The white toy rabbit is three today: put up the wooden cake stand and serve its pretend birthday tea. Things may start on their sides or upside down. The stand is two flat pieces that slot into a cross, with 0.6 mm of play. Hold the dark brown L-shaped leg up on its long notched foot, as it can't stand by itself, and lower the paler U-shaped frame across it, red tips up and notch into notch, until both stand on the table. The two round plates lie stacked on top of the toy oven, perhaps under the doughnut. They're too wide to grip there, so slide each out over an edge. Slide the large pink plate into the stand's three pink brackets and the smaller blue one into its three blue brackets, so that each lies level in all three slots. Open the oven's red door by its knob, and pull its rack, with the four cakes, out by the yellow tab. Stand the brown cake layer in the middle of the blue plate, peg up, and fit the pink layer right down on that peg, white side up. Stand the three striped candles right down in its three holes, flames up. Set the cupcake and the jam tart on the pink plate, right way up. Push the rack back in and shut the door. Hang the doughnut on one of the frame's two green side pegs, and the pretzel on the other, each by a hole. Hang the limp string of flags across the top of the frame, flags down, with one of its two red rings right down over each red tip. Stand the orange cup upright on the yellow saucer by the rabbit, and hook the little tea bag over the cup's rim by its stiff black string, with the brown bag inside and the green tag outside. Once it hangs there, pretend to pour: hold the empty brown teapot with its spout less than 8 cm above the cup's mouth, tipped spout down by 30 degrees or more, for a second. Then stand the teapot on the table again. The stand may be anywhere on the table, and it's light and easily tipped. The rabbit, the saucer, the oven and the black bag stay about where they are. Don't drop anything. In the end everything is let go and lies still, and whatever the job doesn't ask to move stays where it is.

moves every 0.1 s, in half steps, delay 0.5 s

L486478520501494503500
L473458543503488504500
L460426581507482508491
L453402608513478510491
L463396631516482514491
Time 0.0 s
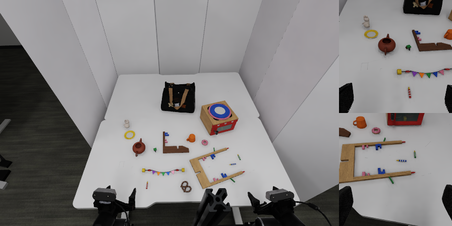C547 R591683311488555582598494518101 L450678312511550586599497489101

L473398642519486516495
L495412652518496517492
L507422658518500517494
L528438661519506516493
L546450661517512515495
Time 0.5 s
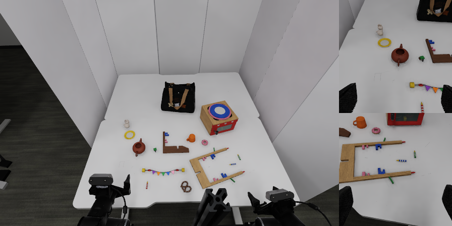C547 R591683311488555582598494518101 L443668324499550587600503499092

L565470657516520512493
L578484654513524510495
L591504645509528509494
L602520636507532508495
L610536623505534503494
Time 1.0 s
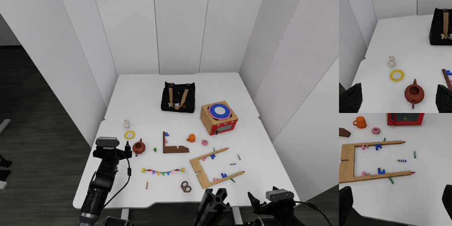C547 R591683311488555582598494518101 L443654355491541591599515503080

L617548613503536499500
L623562600499536497494
L624572589497536496495
L624582579496536494500
L624588570495534491500
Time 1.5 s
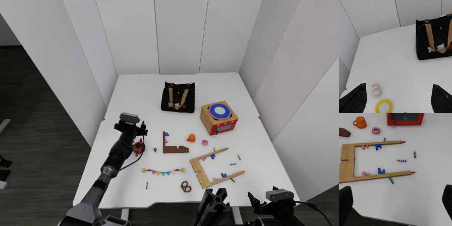C547 R591683311488555582598494518101 L459656386504537593596524486070

L624596556494534490500
L624602547492534489500
L621608535492536489500
L620612523491536491500
L616618508489536490500
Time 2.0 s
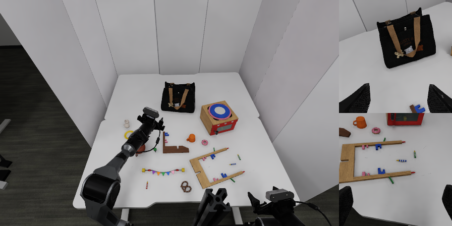C547 R591683311488555582598494518101 L482673406527541587590522462063

L612620497486536491500
L604620485486536491500
L598618475485534491500
L580596471486530491500
L564574473487524494500
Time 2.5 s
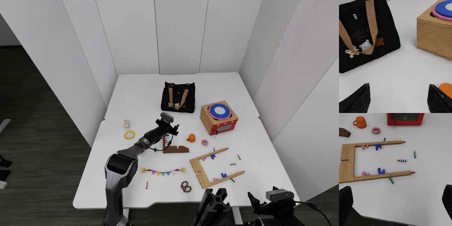C547 R591683311488555582598494518101 L506699414548546575579514441063

L538536485494514495500
L523510493498506495500
L513496500
L510492502
L510494502
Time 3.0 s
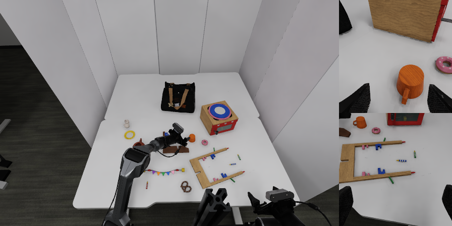C547 R591683311488555582598494518101 L523725409565551556564503423063

L510494502
L508494502
L504498500
hold
hold
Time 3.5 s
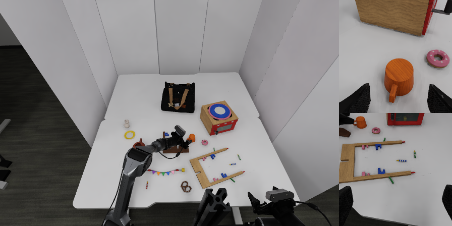C547 R591683311488555582598494518101 L526728408568552552561500421063

hold
hold
hold
L515510511
L528522524
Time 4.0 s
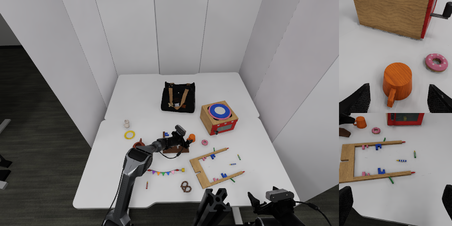C547 R591683311488555582598494518101 L527727408569550552561499421063

L535530530
L533536529
L523536522
L516536518
L506524512
L499514506
L496506503
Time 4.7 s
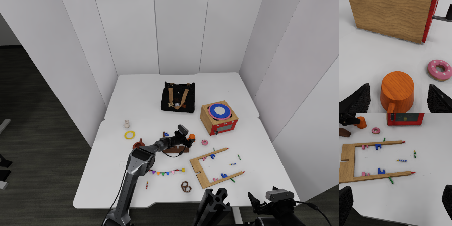C547 R591683311488555582598494518101 L532730412570549552560499420063

L496502503
L496502503
L495504502
L496502503
hold
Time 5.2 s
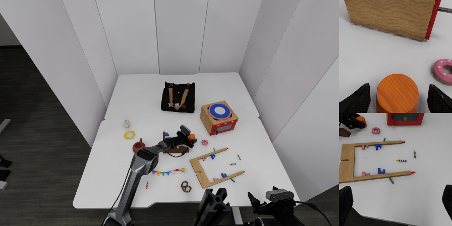C547 R591683311488555582598494518101 L536735414570550552560499420063

hold
hold
hold
L500500500500500500471
L500500500502500501471
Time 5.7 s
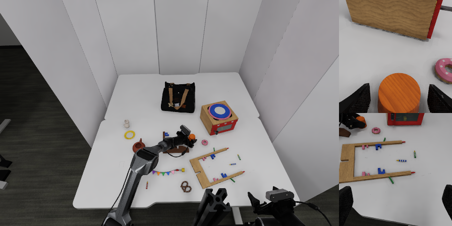C547 R591683311488555582598494518101 L535736414569550552561499421063

L500474500502500501485
L498450499502500501490
L483440503506496510490
L467436509512492517490
L435452511519484535490
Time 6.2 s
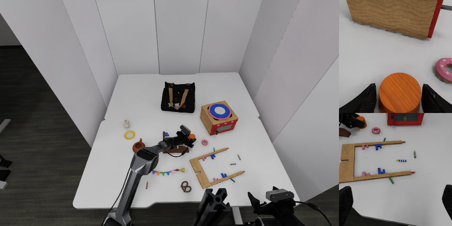C547 R591683311488555582598494518101 L535736414569551552561499421047

L410470513522480548490
L386480504522478561490
L372482495520480569490
L364482480512482572490
L360482469506484576490
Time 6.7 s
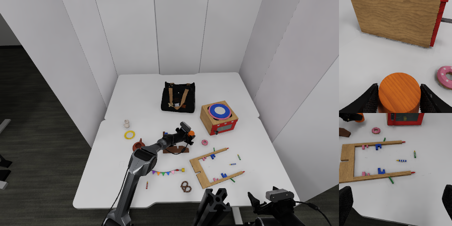C547 R591683311488555582598494518101 L532727416564553556563507422044

L358484450497488576490
L355486436489486575490
L359488420483490574490
L361486410477492571490
L365486397470494568490
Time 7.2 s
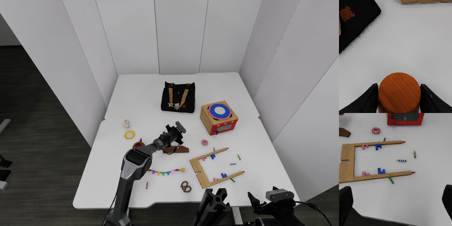C547 R591683311488555582598494518101 L509723415529565571560546434044

L369486389465496565490
L377486382460496561490
L385486379457498557490
L396486378455500549490
L404488380453500544490
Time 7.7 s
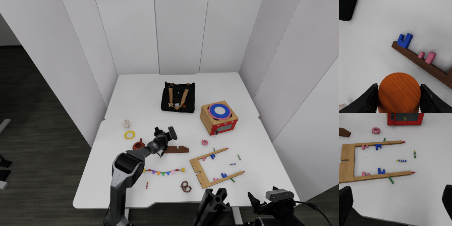C547 R591683311488555582598494518101 L481719402488575565534565432044

L406502380448500540490
L402516383444500540490
L415542413451500530490
L429562444461500521490
L443584471470500512490
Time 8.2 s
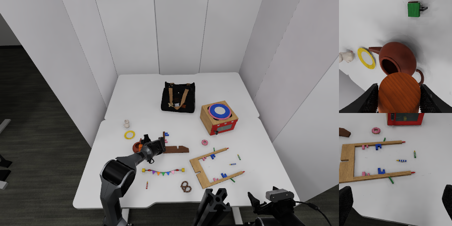C547 R591683311488555582598494518101 L457715379456578545510553416044

L451602481473500505490
L466592488479502501490
L478576490487502500490
L487556490493500501490
L492544489
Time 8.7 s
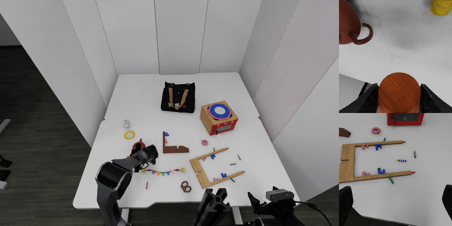C547 R591683311488555582598494518101 L442720363440577521501527404044

L492528489
L492518489
L492510489
L492508489
L493508488
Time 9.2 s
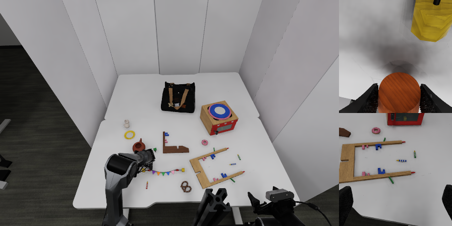C547 R591683311488555582598494518101 L437735361439578513501517402044

L493508488
L494508490
L495508491
L497506492
L498506495
L498506495
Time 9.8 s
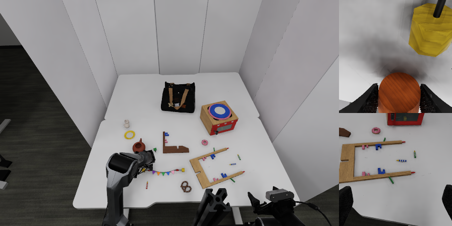C547 R591683311488555582598494518101 L437737361439578514500517402044

L498506495498500499514
L498506495498500499511
L499504497498500499507
L503496504
L517478501
L529460498
